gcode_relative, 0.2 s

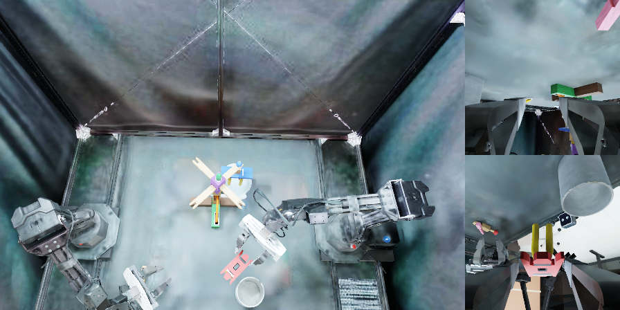R -116 -88 231, -47 47 -75, -71 -71 0, 43. L -156 169 101, 49 -60 -63, 77 63 0, 37. Camera -253 -18 1228, 43 -3 -90, 1 -100 3

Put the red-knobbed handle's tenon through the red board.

T1 G91 G1 X0.0 Y0.0 Z0.0 A0.0 B0.0 C0.0 S0.0
T2 G91 G1 X3.9 Y21.8 Z-7.0 A3.8 B3.1 C-0.7 S36.1
